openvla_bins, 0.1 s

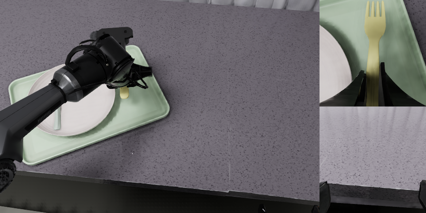R 256 209 577, 2 -64 77, 100 3 0, 100. L -89 -67 724, -3 7 100, 100 -8 3, 17. Camera 645, 0 -53 -85

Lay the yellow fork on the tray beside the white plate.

128 128 128 128 128 128 255 130 128 131 128 128 128 34
